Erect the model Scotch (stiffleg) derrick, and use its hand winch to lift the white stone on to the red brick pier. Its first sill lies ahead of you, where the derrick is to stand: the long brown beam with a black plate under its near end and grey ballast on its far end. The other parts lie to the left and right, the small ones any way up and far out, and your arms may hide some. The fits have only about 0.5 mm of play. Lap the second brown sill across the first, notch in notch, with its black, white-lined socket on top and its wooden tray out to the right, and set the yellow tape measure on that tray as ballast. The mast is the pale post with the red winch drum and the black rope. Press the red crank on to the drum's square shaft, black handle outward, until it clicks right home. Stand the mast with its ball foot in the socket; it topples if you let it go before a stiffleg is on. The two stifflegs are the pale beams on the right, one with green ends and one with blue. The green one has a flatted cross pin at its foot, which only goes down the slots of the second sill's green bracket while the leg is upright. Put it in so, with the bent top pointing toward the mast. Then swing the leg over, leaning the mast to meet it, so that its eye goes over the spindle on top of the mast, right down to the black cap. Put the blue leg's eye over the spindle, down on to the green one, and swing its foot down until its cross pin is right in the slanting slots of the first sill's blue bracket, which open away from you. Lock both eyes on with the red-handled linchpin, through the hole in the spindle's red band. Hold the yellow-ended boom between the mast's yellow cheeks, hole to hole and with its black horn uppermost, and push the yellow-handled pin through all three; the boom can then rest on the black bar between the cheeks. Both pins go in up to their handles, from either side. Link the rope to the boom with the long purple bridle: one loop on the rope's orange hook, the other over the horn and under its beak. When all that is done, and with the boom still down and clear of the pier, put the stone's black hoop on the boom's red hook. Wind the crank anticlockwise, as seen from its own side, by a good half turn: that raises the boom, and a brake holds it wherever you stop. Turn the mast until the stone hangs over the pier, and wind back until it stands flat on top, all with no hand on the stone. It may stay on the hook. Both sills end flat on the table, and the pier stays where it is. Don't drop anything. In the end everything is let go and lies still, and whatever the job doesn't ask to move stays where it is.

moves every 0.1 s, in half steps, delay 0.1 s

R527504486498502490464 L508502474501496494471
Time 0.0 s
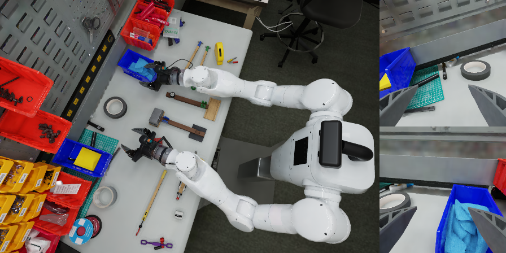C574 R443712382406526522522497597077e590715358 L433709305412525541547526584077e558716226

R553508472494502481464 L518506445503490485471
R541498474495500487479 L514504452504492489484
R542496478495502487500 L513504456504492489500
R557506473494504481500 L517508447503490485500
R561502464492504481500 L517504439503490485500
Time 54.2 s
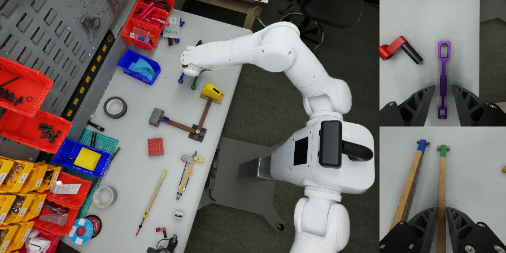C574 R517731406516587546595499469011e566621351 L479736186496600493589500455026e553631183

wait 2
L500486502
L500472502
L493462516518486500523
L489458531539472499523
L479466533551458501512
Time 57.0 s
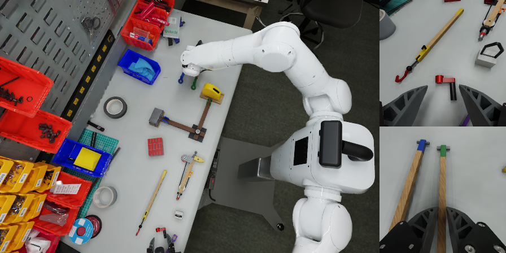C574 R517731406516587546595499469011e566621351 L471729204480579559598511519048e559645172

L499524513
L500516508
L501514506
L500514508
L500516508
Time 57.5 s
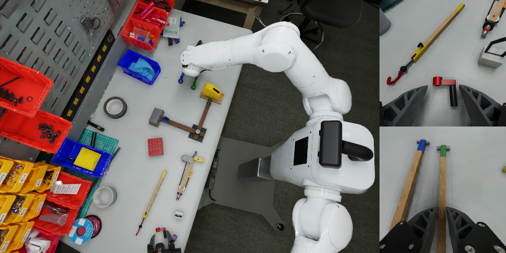C574 R517731406516587546595499469011e566621351 L471733206480579559598511519048e557646173

L500512508
L499512506
L497512507
L499508504500500500480
L500506502500500498480
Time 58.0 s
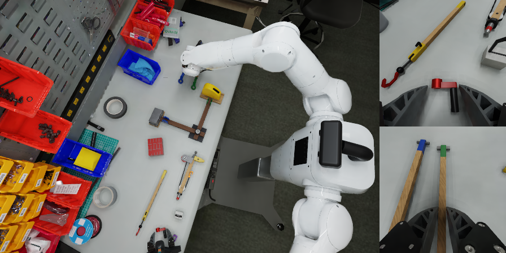C574 R517731406516587546595499469011e566621351 L470735207480578559598511518044e556647174

L502506502500500498489
L502506502500502498490
L504506501500502500490
L504506499
L504506499
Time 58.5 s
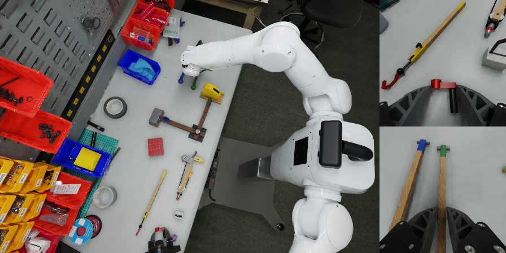C574 R517731406516587546595499469011e566621351 L470735208480578559598511518040e556647174

L504506499
L503504497
L503504497
L504504499
L504504499
L504504499
L504504499
L504504499
L504484499
L504462499
L498438509499508513490
L496428519496520526490
L501440543491542551490
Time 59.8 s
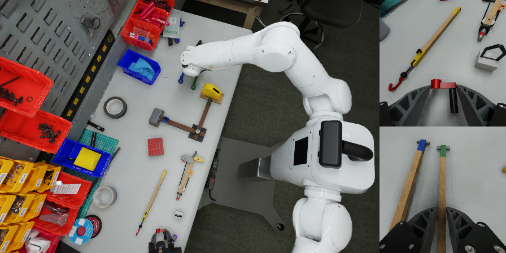C574 R517731406516587546595499469011e566621351 L472729208480579558598515513040e560645171

L505454560487560571490
L518458580487572577490
L518458588482578584490e566556465
L520460590484578582490e550554474
L522462589484576575490
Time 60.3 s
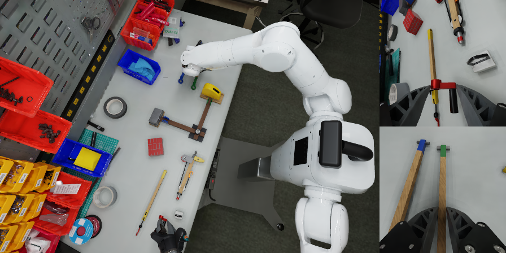C574 R517731406516587546595499469011e566621351 L474720223466572561558567453040e574651163

L530476586481576572490
L530478589479578570490
L536482596480586574490
L540484606477596579490
L548490614477606579490
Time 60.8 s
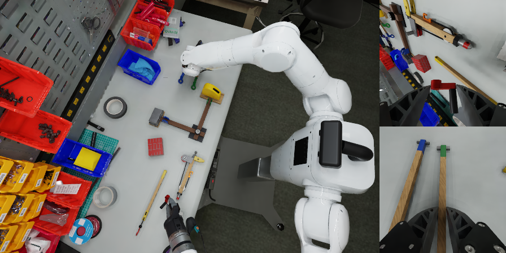C574 R517731406516587546595499469011e566621351 L478714242466561571473566430040e576654162

L558496622476614577490e426450537
L562506621481616570490e404446557
L554508613487608558490
L542512605496600546490
L537510609501600539490
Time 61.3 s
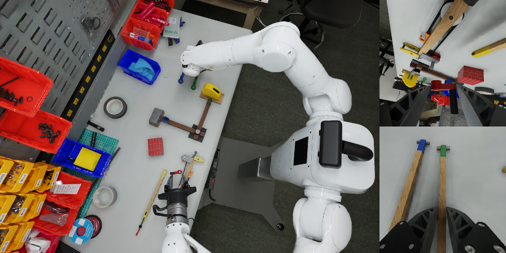C574 R517731406516587546595499469011e566621351 L490712270502559581402516491040e557644174

L525530585501576524490
L516538562503552512490
L506540527501524504490
L500532510
L498518500
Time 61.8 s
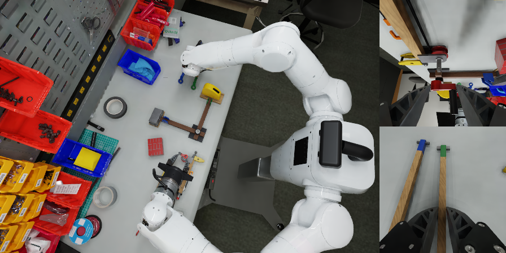C574 R517731406516587546595499469011e566621351 L495719286532560573409499541040e538644196

L498506502
hold
hold
hold
L496498501500496500490
L494496499500494500490
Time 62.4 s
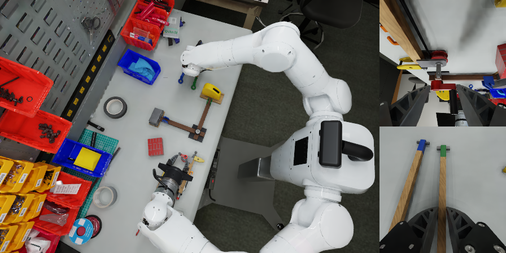C574 R517731406516587546595499469011e566621351 L495721286532560573408500540040e537645196

L495496495502494500490
L493496495502492500490
L495498497
hold
hold
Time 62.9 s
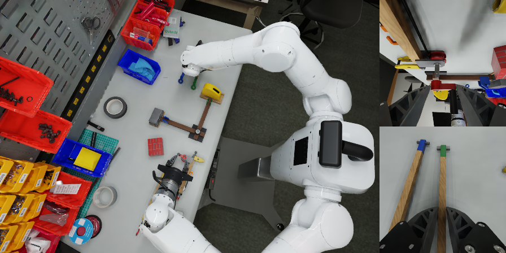C574 R517731406516587546595499469011e566621351 L494720286529560575407500536040e538645195

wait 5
L500502500497498503490
L502504500495496503490
L504504499
L500506500
L500508500
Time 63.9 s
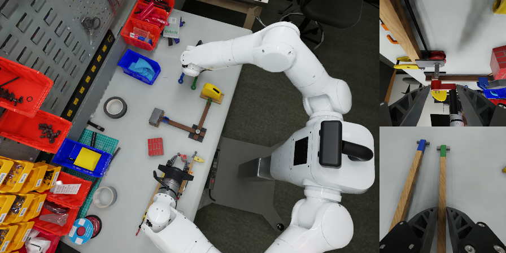C574 R517731406516587546595499469011e566621351 L494720286527561574406499534040e539644194

L500510500
L502512500
L502514500
L500514500
L500516500
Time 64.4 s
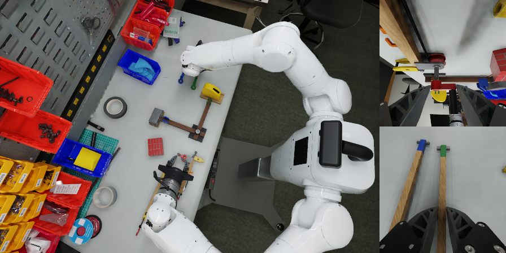C574 R517731406516587546595499469011e566621351 L494722286526561574406499534040e539644194

L500516500
L502516500
L502516502
L502518502
L502520500
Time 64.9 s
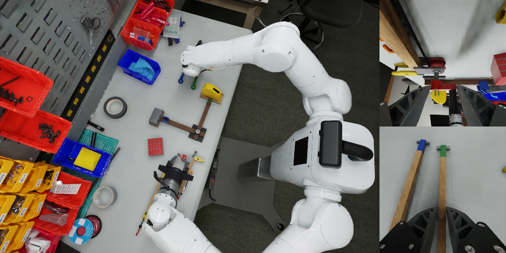C574 R517731406516587546595499469011e566621351 L494724286526561575406499534040e539645194

L502518500
L502516500
L502514500
L502514498
L502516498
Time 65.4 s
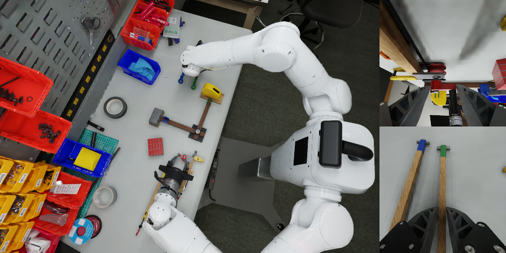C574 R517731406516587546595499469011e566621351 L494727286526561575406499534040e538646195

L502516500
L502516500
L502510500
L502510500
L502510500
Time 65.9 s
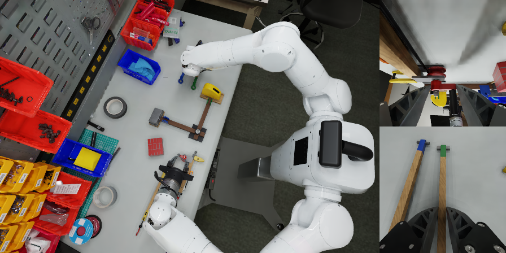C574 R517731406516587546595499469011e566621351 L494728286526561575406499534040e538647195

L502510500
L502510500
L502510500
L502510500
L502510500
L502510500498500498514
L502510500498500498513
L504508499498502500508
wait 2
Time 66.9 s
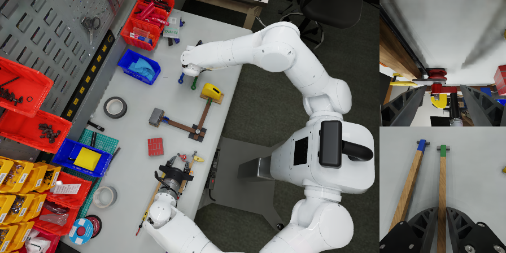C574 R517731406516587546595499469011e566621351 L494729286527562574406499534051e538647195

hold
L495488489
L491476479
L484460467500494500500
L481450459502492500500
L488456464504466489479
